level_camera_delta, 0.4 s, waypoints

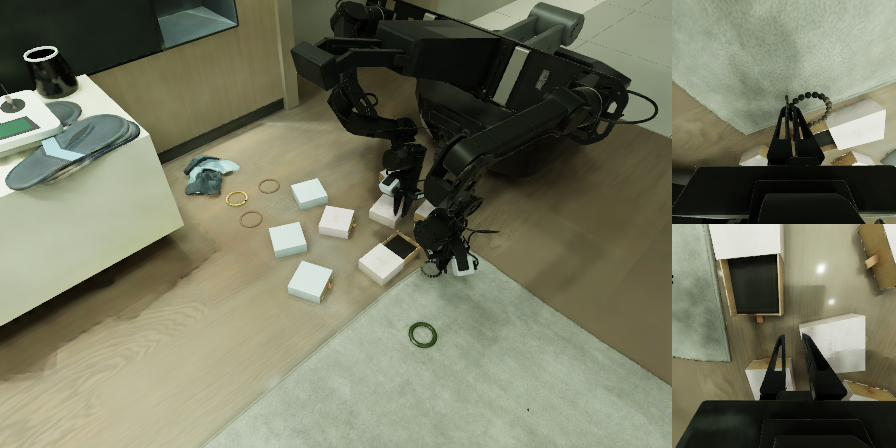R 184 874 876, -16 93 -32, -67 14 73, 23. L 271 880 683, 2 100 -2, -98 1 -21, 6. Camera 948, 0 73 69, 100 0 0

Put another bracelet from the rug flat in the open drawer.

R500500500500500500501 L438490592503530501494
